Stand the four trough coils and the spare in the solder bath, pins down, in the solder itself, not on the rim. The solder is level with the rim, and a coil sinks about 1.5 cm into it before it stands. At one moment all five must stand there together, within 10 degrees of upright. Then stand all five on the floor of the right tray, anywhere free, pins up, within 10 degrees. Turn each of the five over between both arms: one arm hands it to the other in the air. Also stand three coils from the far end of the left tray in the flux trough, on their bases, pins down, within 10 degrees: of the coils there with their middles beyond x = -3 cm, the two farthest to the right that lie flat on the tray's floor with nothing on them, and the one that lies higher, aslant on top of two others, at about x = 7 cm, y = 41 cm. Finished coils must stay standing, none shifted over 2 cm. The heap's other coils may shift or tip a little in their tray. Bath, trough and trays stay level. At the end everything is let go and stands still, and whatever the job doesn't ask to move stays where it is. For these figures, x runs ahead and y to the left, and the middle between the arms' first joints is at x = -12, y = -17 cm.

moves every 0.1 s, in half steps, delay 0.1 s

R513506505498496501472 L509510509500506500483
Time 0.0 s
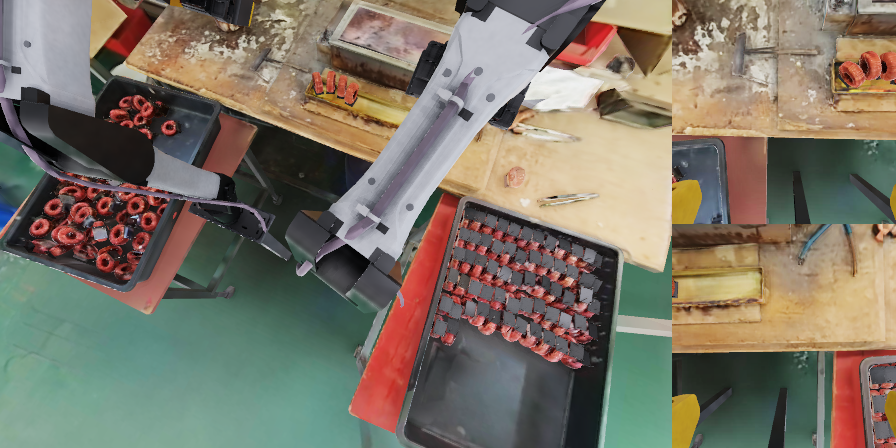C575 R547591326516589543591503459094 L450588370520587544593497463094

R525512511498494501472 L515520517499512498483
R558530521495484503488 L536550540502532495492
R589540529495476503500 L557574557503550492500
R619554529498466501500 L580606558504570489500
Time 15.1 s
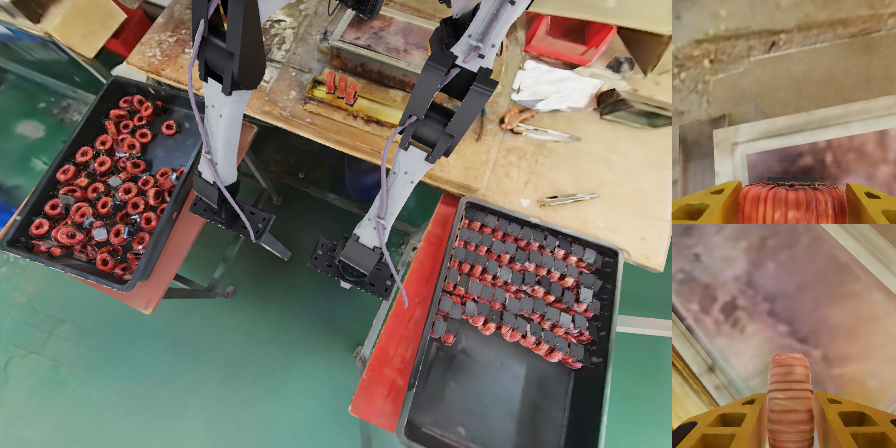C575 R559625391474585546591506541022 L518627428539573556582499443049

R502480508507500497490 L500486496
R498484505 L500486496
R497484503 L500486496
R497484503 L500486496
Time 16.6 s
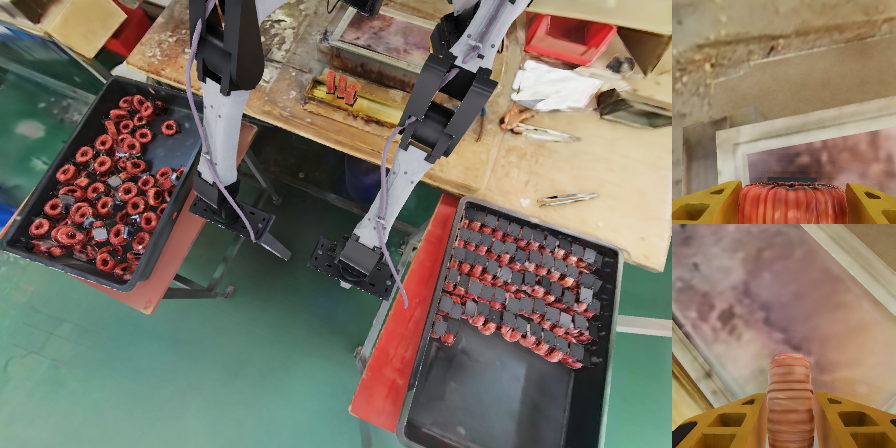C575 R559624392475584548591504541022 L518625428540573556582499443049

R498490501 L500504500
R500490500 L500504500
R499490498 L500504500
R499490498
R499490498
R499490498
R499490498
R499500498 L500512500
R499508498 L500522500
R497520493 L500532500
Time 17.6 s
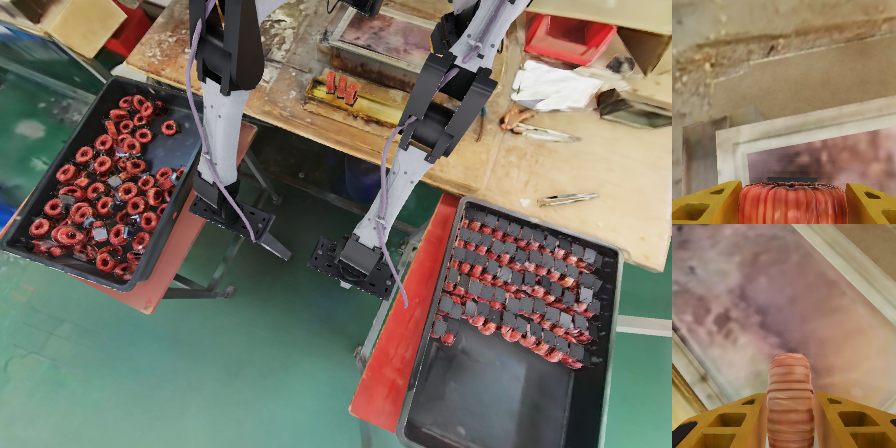C575 R559624393475583549591503541022 L518625428540573556582499443049

R493520490 L498546496
R493506490 L495548494
R495502489 L495542494
R495502489 L497528495
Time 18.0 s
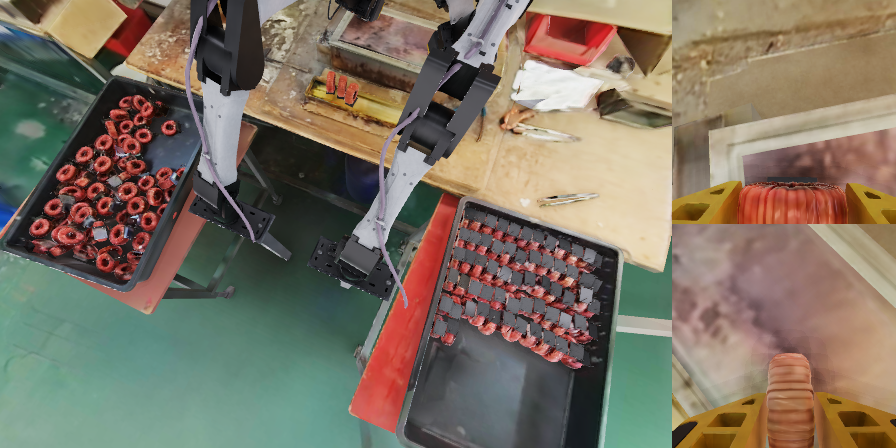C575 R559628393475583550591502541022 L518629428540572556582499443049

R495502489 L497524495
R495504489 L497522495
R496504491 L497520495
R496504491 L497520495
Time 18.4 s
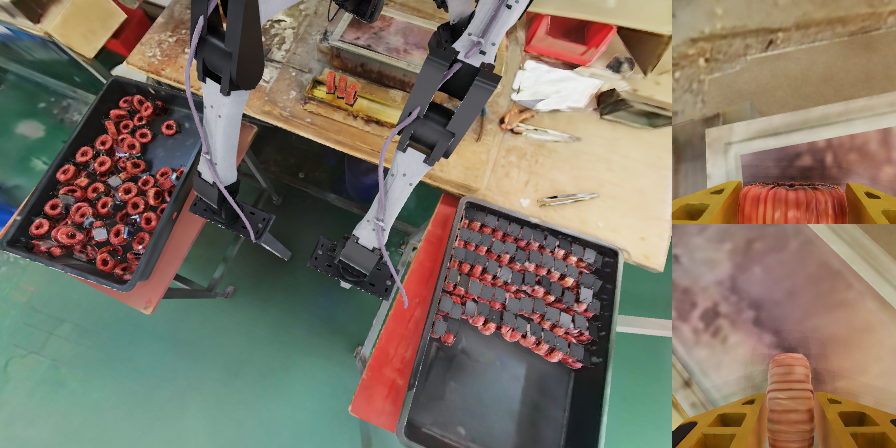C575 R559628393476583550591502541022 L518630428540572556582499443049

R496504491 L497520495
R496504491 L497520495
R496504491 L497520495
R496504491 L497518495
R496504491 L497518495
R496504491 L498516496
R496504491 L498512496
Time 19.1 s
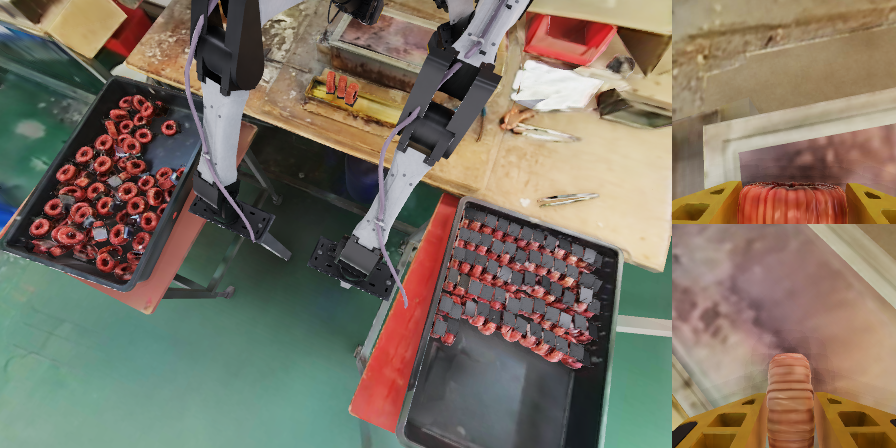C575 R559628393476583550591502541022 L518631428540573556582499443049

R496504491 L498512496
R497504493 L498512496
R497502495 L498512496
R497502495 L498510496
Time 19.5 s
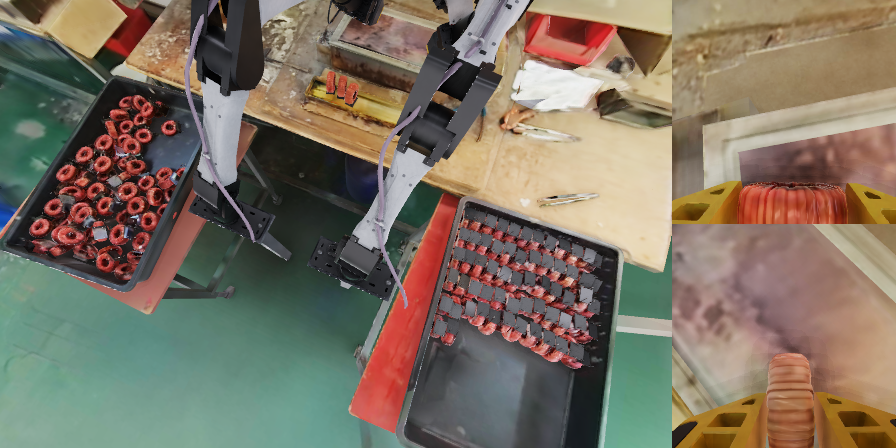C575 R559628392475583550591502541022 L518631428540573556582499443049

R498502496 L499508498
R498502496
R498502496
R498502496
R498502496
R498502496
R498504496
R498504496
R498504496499500503533 L500502500501498502524
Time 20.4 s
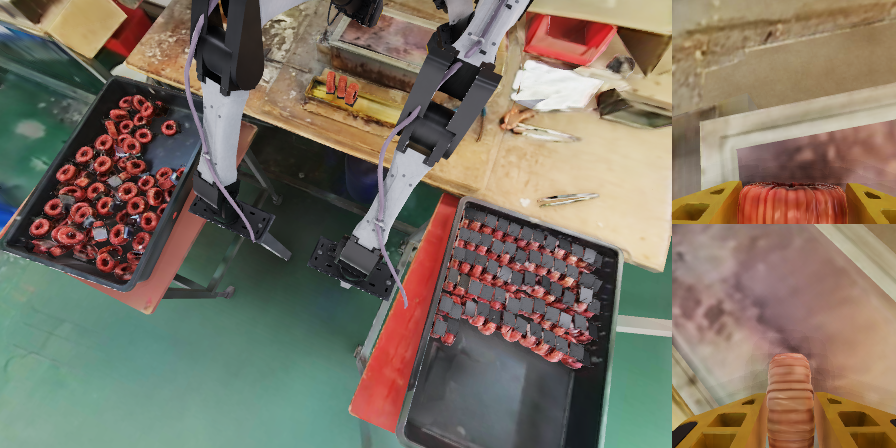C575 R559628392475583550591502541022 L518632427540573556582499443050

R498504496498500501533 L500502500501500502524
R499502498500500500524 L500502500501500502520
hold
R503496501 L498504501
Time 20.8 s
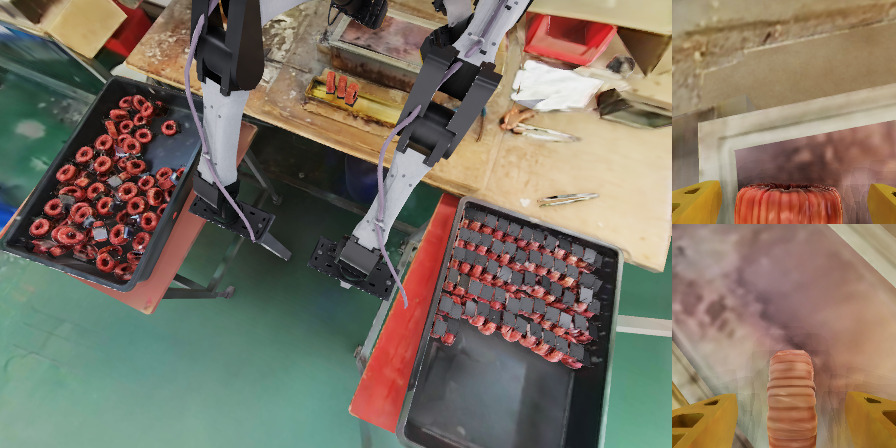C575 R558630392474584548591504541054 L518632427540573556582499443072

R503490503 L498504501
R503490503 L497502499
R503490503 L497504499
R506478495 L492494493
R510466489 L487486486
R518434476504502498500 L478462473
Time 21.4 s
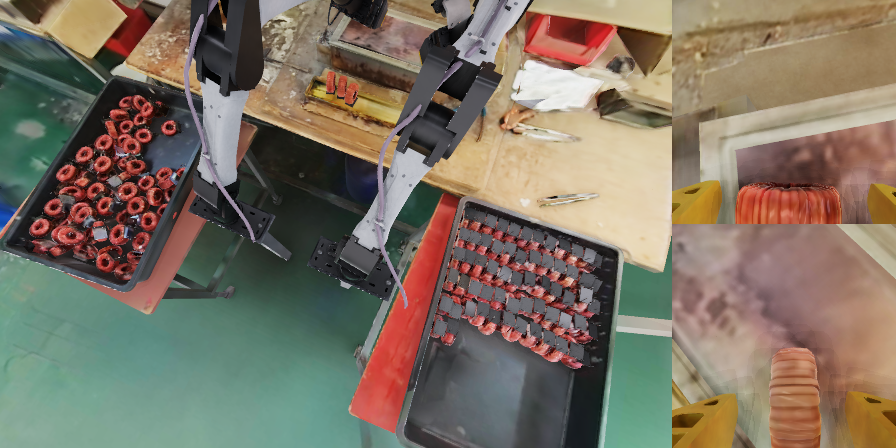C575 R558630391474584547591505541054 L518631427540573556582499443072

R529400471509506496500 L469444462
R543374460517510494500 L455436450496506506500
R552372441518512496500 L446434446495512509500
R553384405521508501500 L428468439492534517500
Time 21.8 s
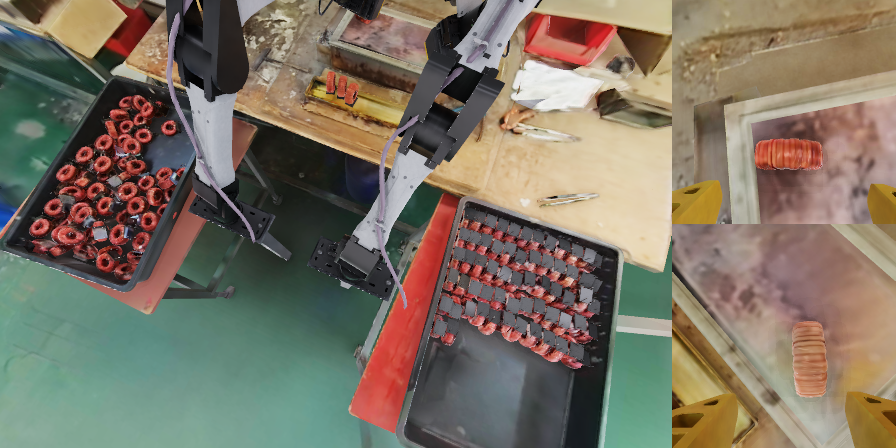C575 R559619384473584547592508538054 L514619420541573555581499442072

R550396384524502504500 L412502433489554523500
R532424355527494510500 L396540423486574522500
R518448344530488513500 L398558408486590517500
R493466342536488512500 L413554388492600502500
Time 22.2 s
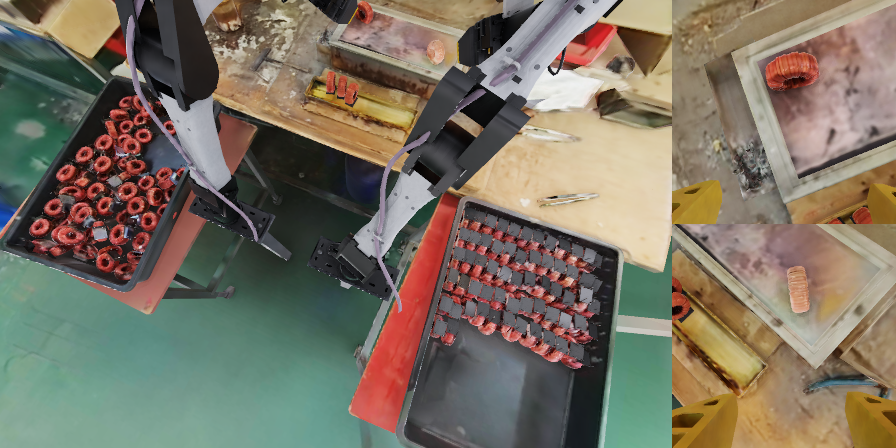C575 R566604367473579555594509533054 L500615410543579543569502428072

R477468345544488510500 L427538380499602487500
R459468365551492505500 L449534396504592476500
R456468386555494499500 L470538417510580469500
R461476425547496496500 L500564447508558470500
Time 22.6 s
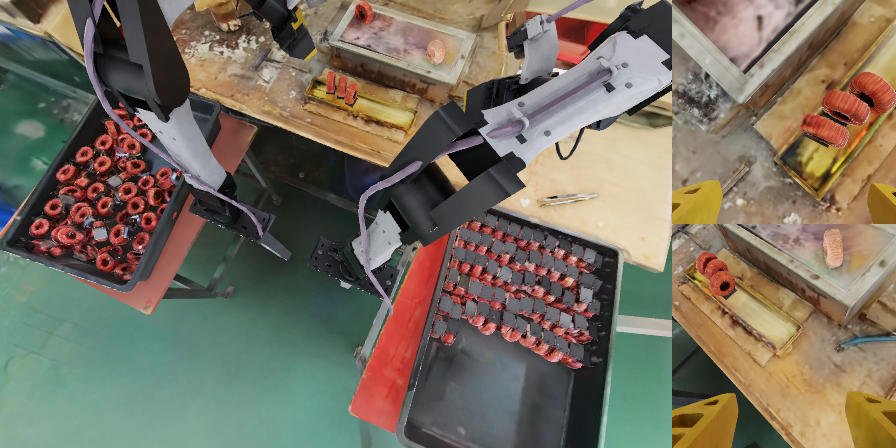C575 R564601338467567566593513534054 L483622393556581516532496405072

R473482455539496493500 L516584468502540477500
R490488483526496494500 L532582483499524483500
R499492494516498497500 L535582486490514489500
R506494499510498498500 L528576485484508494500
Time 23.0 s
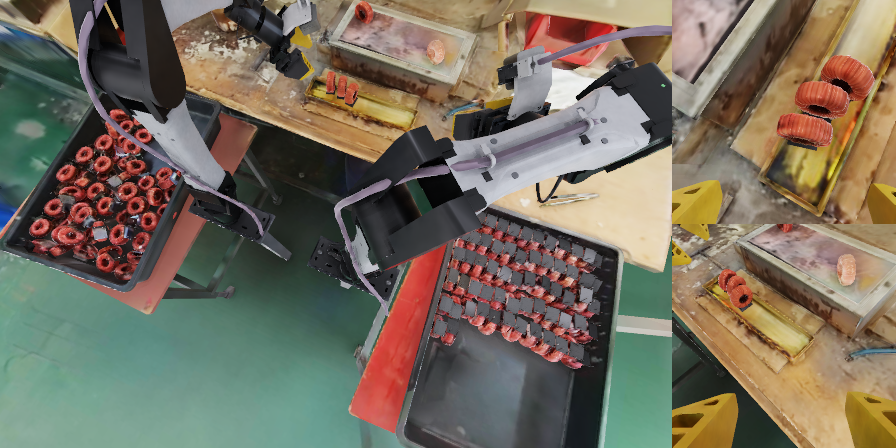C575 R557598327467554577593505536054 L483630389568573509510503401072

R506496499506500499500 L524568480481506498500
R508498498 L512544488484502499500
R508498498 L507528492487500500500
R508498498 L504526494487500500500
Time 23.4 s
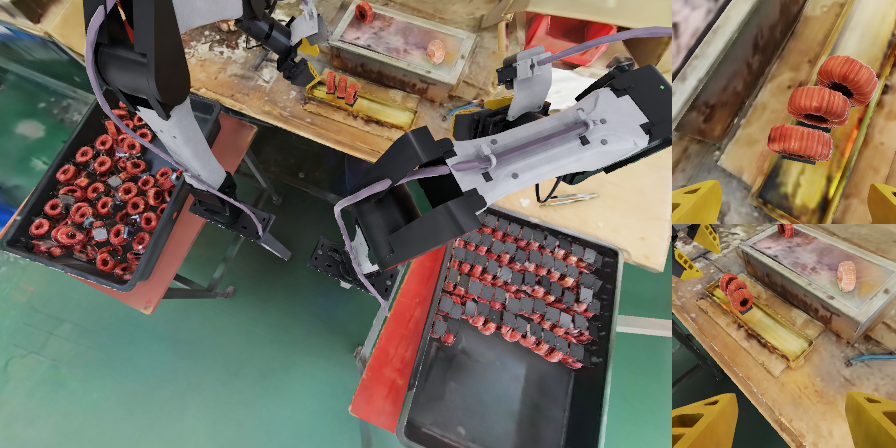C575 R557598327467552579593504537054 L487636388569572507506504400072

R510498498 L504528494487500500500
R510500498 L504528494487500500500
R510500498 L504528494487500500500
R510500498 L504528494487500500500
R508500498 L504528494487500500500
R508500498 L504524494487500500500
R508500498 L503516497491500500500
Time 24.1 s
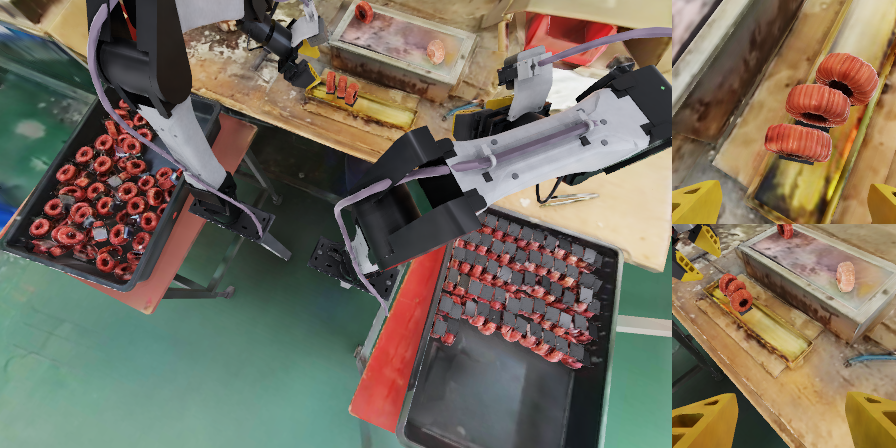C575 R557598327467552579593503537054 L487637388569572505506501400072

R508500498 L501506497
R508500498
R506500499
R506500499
R506500499
R506500499
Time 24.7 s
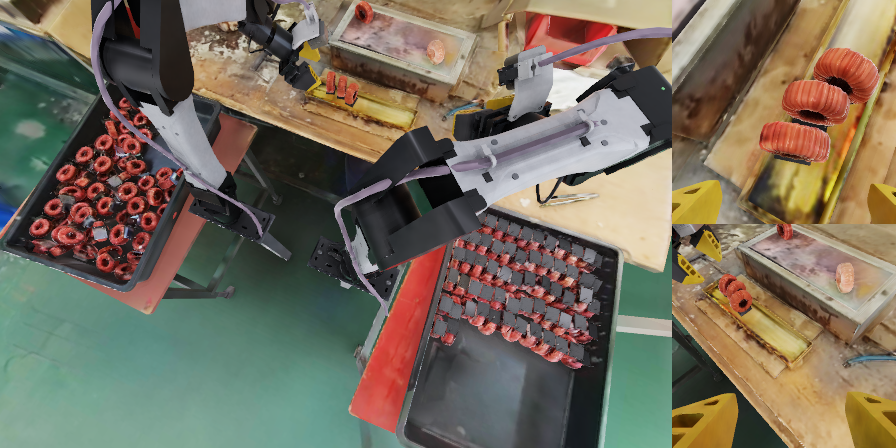C575 R557598327467552579593503537054 L487639388569572504507499400072

R506500499
R506502499
R504502500
R504502500
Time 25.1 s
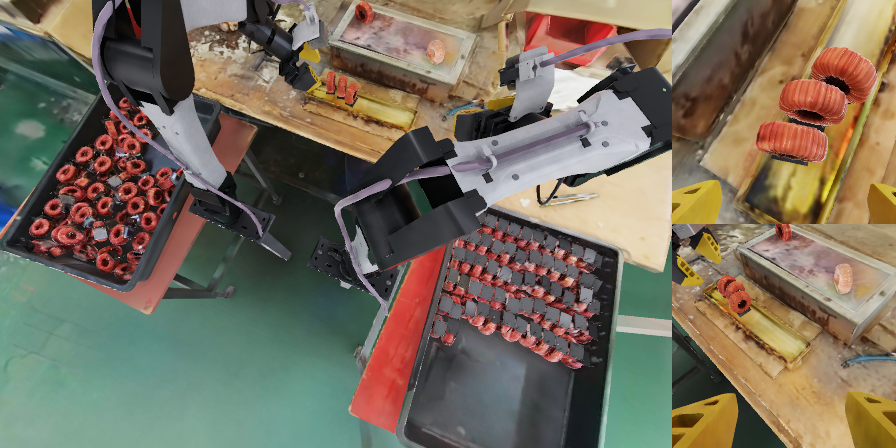C575 R558597327467551580593503536054 L487639387569572503506498400072

R504502500
R504502500
R504502500
R503502501
R503502501
R503502501
R503502501
R504504500 L512510501500502500500
R503502501 L525524502500506500500
R503502501 L538536500500506500500
R503502501 L545540501502506499500
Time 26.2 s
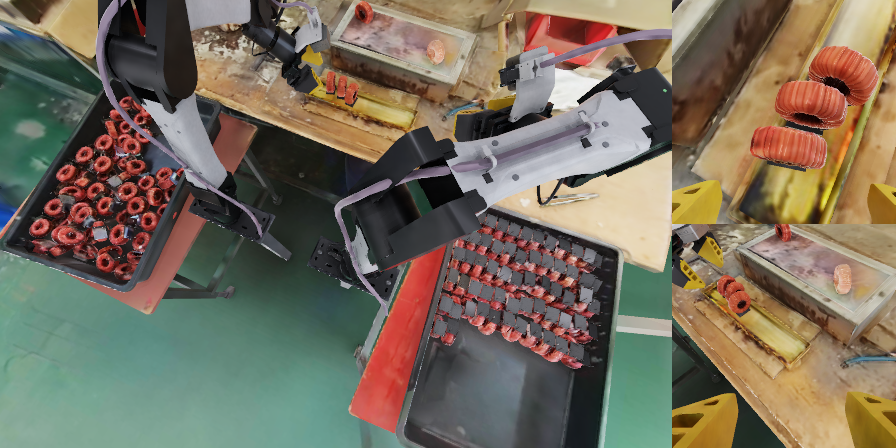C575 R558597327468551580593502536054 L489642387569572501505497400072

R503502501 L536532501
R503502501 L522530496
R503502501 L510522498
R503502501 L503518497
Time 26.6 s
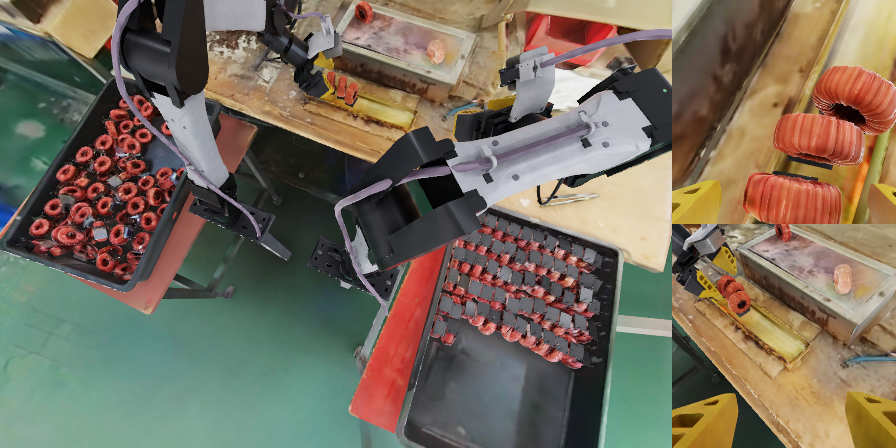C575 R558597327467551580593503536054 L495646388570571500502498400072

L500516496
L497516495
L497516495
L497516495
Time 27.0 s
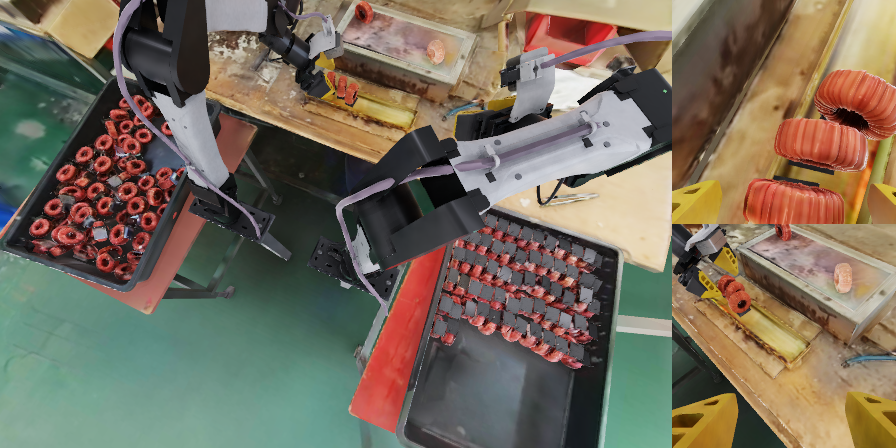C575 R558598327467551580593503536054 L496646388570571500502498400072

L497516495
L497516495
L497516493
L495516494
L495516494
L495514494
L495514494
L495514494
L495514494
L495514494
L495514494
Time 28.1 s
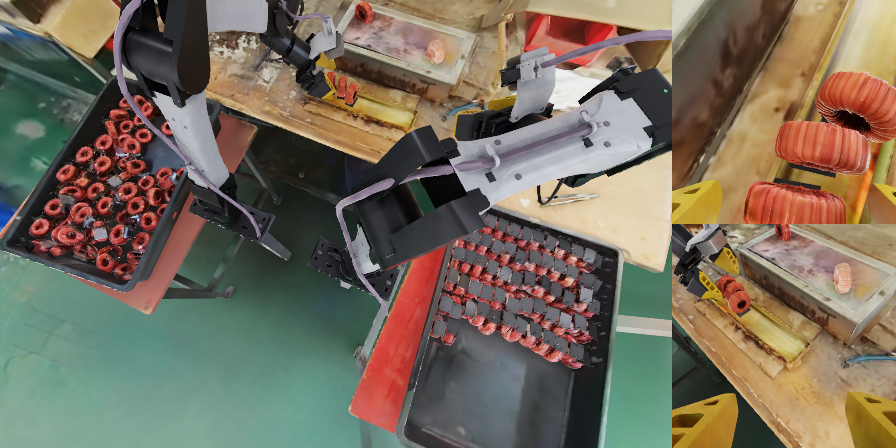C575 R558598327467551580593503536054 L496646388571571500502498400072

L496512495
L497508499
L498504501
hold
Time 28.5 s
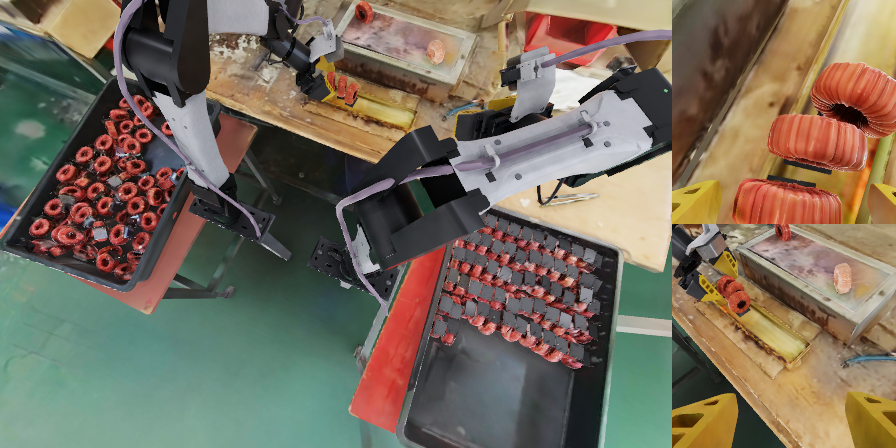C575 R558598327467551580593503536054 L496648387570572500502497400072

hold
L498502501501500502460
L498502501501500502460
L498502501501500502460
L500502500501500502460
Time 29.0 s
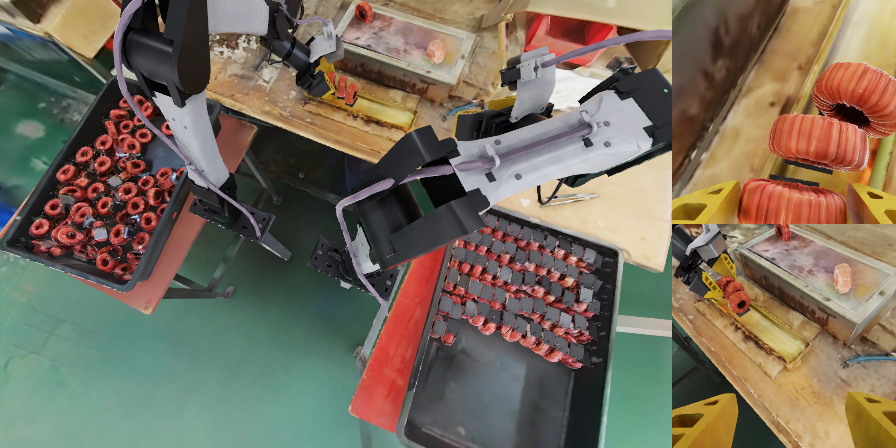C575 R558598327467551580593503536054 L496648387570572500502497400051

L498502501501500502460
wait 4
L498492501
L498484501
L494452505
L490420511
L499384521509494500490
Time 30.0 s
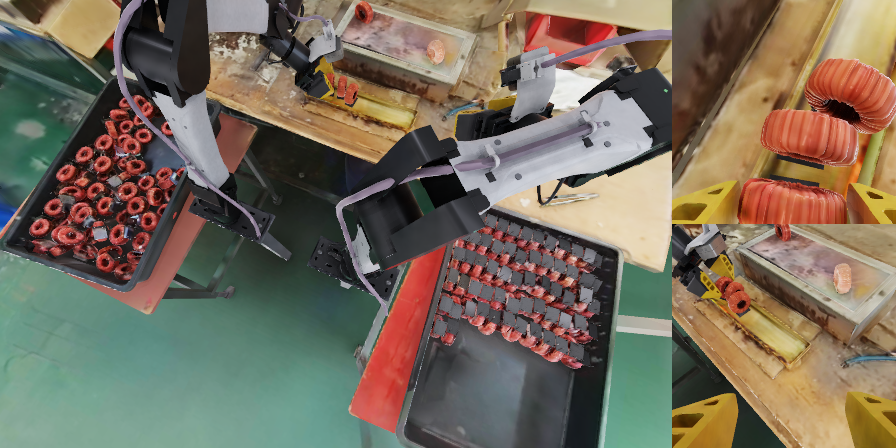C575 R558598327467551580593503536054 L495647385568574496503492400051

L511354528517488499490
L533344524520470500490
L556342516520456500490
L577354515514438496490
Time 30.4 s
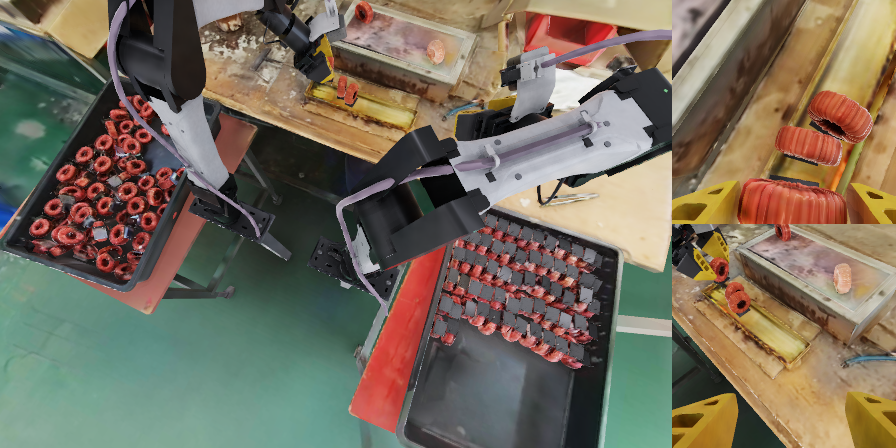C575 R558598327467551580593503536054 L497634387564577502511494401051

L585366527508424494490
L589388558504408494490
L595404586504396494490
L602440611505390491490
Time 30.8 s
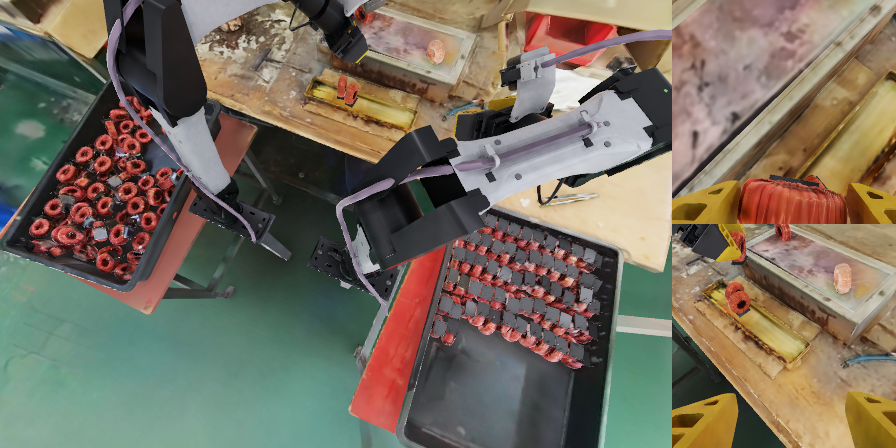C575 R558598327467551580593503536054 L512620387559578521535499406051

L599482617504386494490
L575516609506398493490
L556520602513412490490
L522516589515436491490
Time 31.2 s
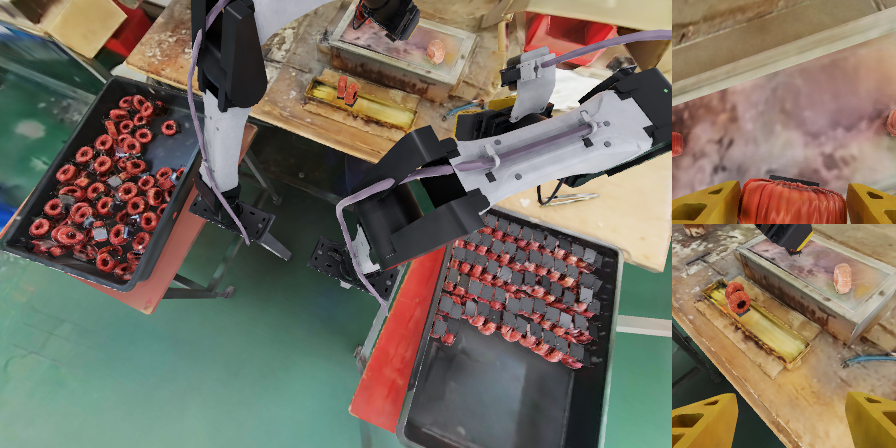C575 R558598327467551580593503536054 L536621403541577549577500436051

L505508582516456492490
L496494563516472492490
L497482550515482493490
L497462528509490491490
